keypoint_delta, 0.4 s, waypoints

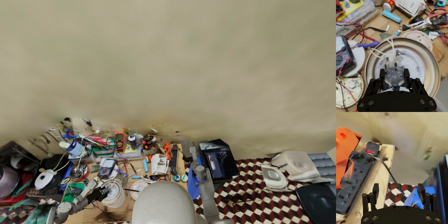R 167 1231 618, -20 58 79, 97 2 23, 69. L -404 1087 308, 47 66 59, 78 0 -62, 35. Camera 1321, 0 74 67, 100 0 0

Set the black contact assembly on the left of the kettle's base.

L500500500518501487483501514
